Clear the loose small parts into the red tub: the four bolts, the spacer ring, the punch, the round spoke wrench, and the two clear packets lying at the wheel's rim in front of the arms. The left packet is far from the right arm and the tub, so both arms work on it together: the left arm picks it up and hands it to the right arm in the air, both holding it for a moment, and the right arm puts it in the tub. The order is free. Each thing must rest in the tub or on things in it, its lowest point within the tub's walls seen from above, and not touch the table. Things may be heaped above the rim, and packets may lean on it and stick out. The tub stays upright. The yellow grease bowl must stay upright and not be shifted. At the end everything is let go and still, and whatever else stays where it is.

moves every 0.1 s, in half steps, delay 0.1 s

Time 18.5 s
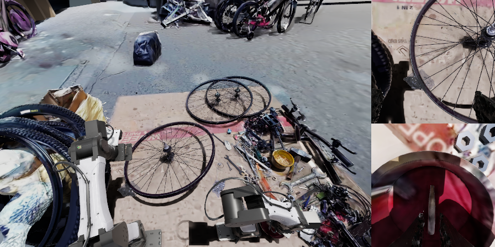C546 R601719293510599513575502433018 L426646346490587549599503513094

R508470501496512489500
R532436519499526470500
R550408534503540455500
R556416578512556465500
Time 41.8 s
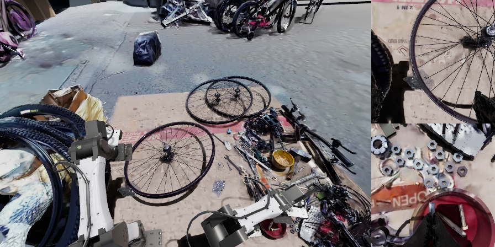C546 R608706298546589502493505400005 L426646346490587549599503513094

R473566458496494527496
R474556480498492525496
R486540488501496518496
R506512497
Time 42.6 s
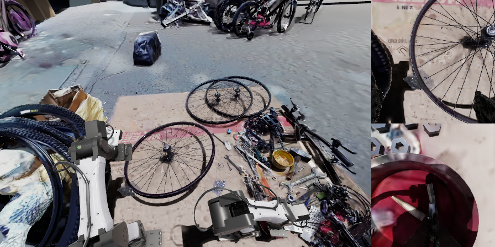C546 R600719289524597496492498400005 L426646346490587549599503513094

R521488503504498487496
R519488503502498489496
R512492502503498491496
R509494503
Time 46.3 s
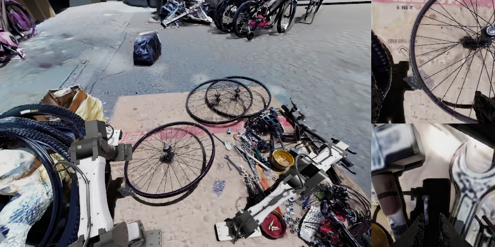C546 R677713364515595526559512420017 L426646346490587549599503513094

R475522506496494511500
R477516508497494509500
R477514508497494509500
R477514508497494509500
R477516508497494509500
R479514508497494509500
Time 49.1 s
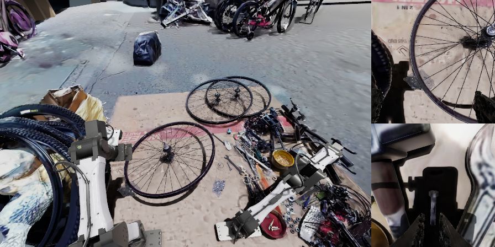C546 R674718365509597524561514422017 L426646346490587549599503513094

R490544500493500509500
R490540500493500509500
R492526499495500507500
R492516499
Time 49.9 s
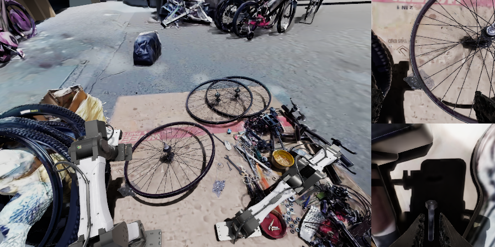C546 R674723366506597523561515422017 L426646346490587549599503513094

R491510497
R496506499
R495506497
R495506497
R495506497
R495506497
R496506499
R495506497
R495506497
R495506497
R497506496
R497506496
R498506498
R496506499
R496506499
R496506499
R496506499498502500482
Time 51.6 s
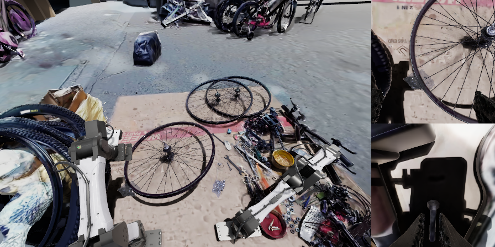C546 R674723366505597522561515422017 L426646346490587549599503513094

R496506499498502502482
R496504501500500502495
R496504503
R496504503
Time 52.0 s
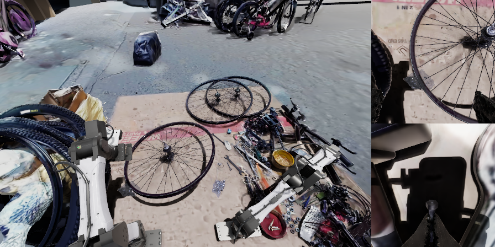C546 R674724365506598521560514421005 L426646346490587549599503513094

R496504503
R496504503
R496504501
R496504503
R494504503
R496504503
R496504503
R496504503
R496484503504498497496
R499464504505498495496
R509416505511502484496
R523366506518504473496
R523350478519516466496
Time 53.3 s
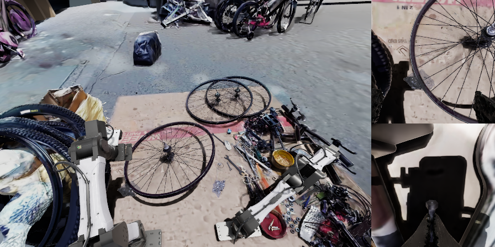C546 R671723364504598520560514421005 L426646346490587549599503513094

R529336457521526458496
R513354431521532456496
R511376423519534454496
R494404404515538457496
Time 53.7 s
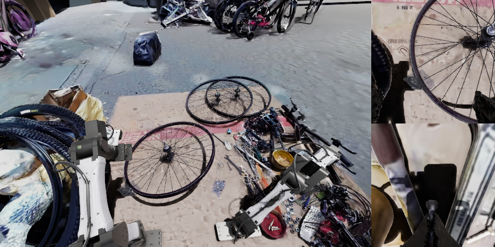C546 R661714355507598520554513417005 L426646346490587549599503513094

R483420397511540460496
R466426392510542462496
R464424393509544460496
R459428391509544460496
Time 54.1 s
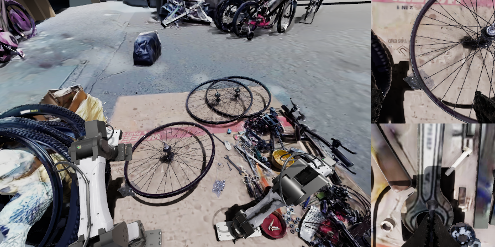C546 R644712336512598515539509408005 L426646346490587549599503513094

R455434388506544461496
R448442387504542463496
R444448386502542465496
R445450390502540465496
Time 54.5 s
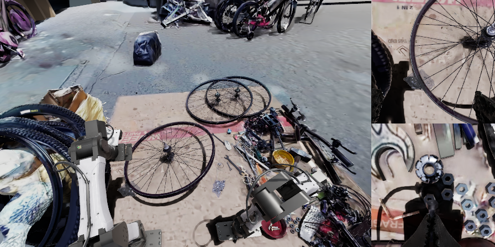C546 R624710317519598510521506402005 L426646346490587549599503513094

R443454392503538467496
R454472406500532476496
R460494420500526486496
R472524442494516503496
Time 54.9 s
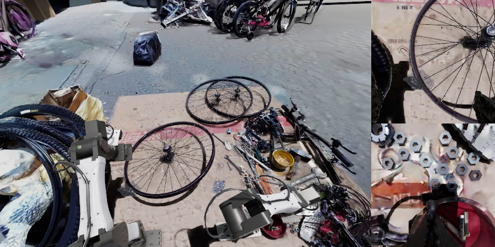C546 R611709300528596506503505400005 L426646346490587549599503513094

R481542459494510513496
R494534475494502511496
R503524481495502507496
R521500490499500494496
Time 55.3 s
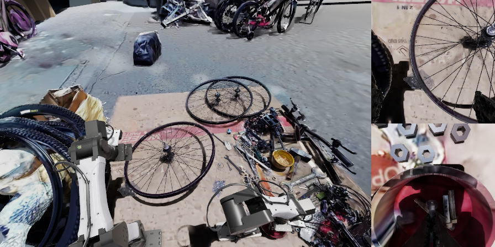C546 R602719294513599501496501400005 L426646346490587549599503513094

R533488492502500486496
R540480495501498482496
R540480497501498482496
R540480497501498482496
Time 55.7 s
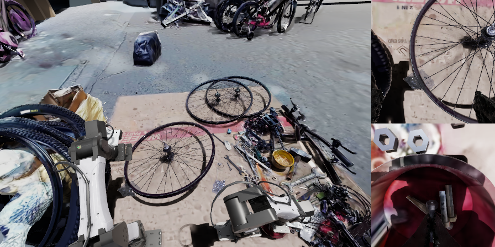C546 R600720293509600500495500400005 L426646346490587549599503513094

R540478499503498481496
R538480500503498481496
R535480500501498484496
R529482503502498486496
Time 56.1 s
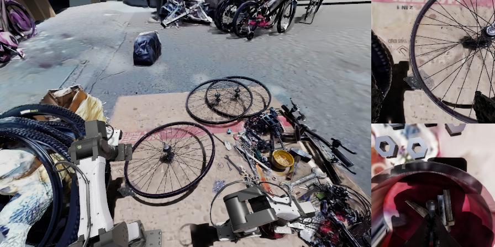C546 R602720293511599500496500400005 L426646346490587549599503513094

R521484503500500490496
R514488502501502494496
R510492500
R504496499
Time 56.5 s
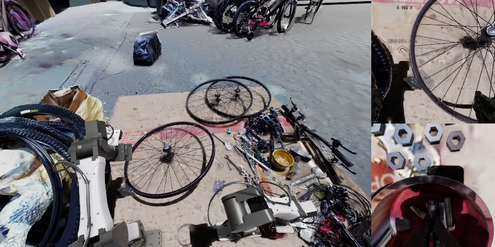C546 R605718293516599501497501400005 L426646346490587549599503513094

hold
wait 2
R498502498500500500514
R498502498500500500513
R498502500500500500510
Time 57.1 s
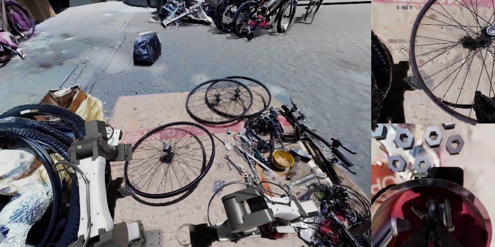C546 R605718293517599501496501400011 L426646346490587549599503513094

hold
hold
hold
R509484503501504492500
R519466503501508484500
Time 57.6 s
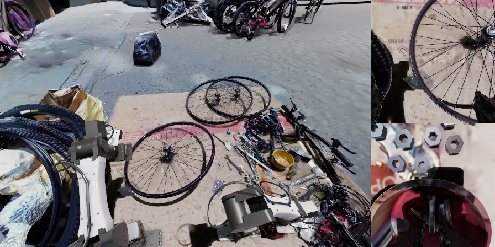C546 R605718293517598501496502400016 L426646346490587549599503513094

R550434522505514469500
R579410537509518458500
R601432568509520472500
R610464589509522490500
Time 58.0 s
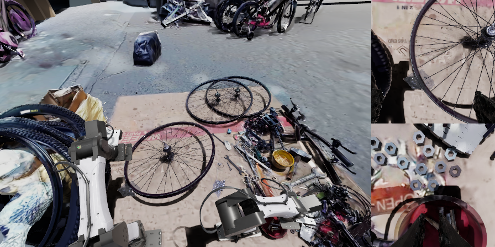C546 R613708297533594503493506400016 L426646346490587549599503513094

R619496602505524505500
R617514602504526511500
R614510600503528508500
R616504600503528506500
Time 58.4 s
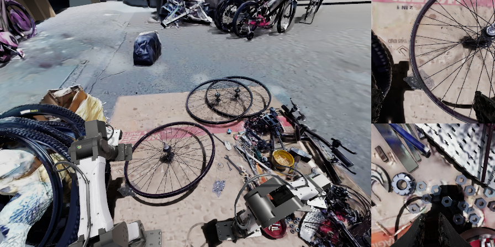C546 R632706313530595503485508401016 L426646346490587549599503513094

R614512600503524508500
R605524596500522512500
R575552574495516519500
R550578554490512524500
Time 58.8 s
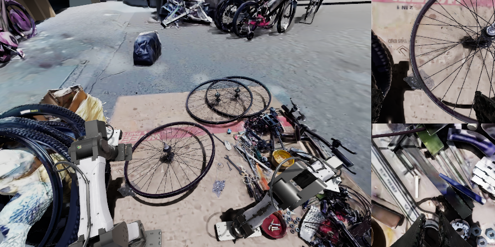C546 R656704331533594506476514404016 L426646346490587549599503513094

R510588525486508527500
R489582508486504525500
R475556498487502520500
R477536498490502514500
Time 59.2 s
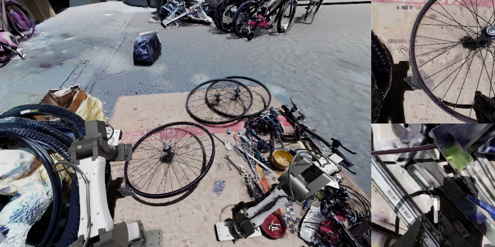C546 R663713337527596503472511404016 L426646346490587549599503513094

R480526499492500512500
R478528500492500512500
R478528500492500512500
R480528499492500512500
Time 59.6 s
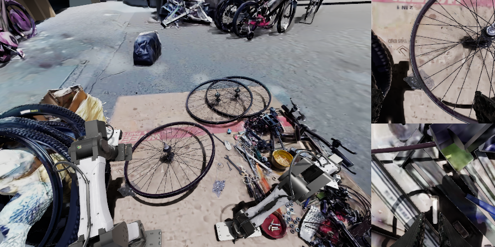C546 R663714337526596503472510405016 L426646346490587549599503513094

R481526497491500510500
R485518494493502507500
R491508493495502505500
R497502496
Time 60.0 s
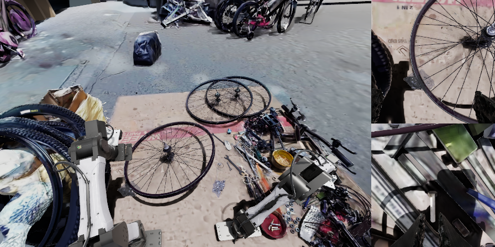C546 R660717337522598500472506404016 L426646346490587549599503513094

hold
hold
hold
hold
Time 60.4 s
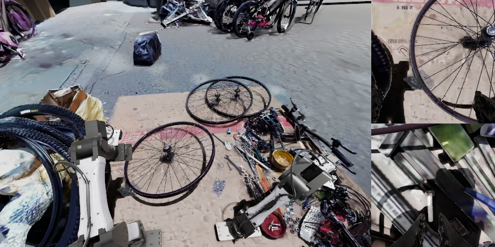C546 R660717337521598498471505404016 L426646346490587549599503513094

R502510502
R505520503499500504500
R505530503497500507500
R505534505497500507500
R500530502497500507500
R500524500
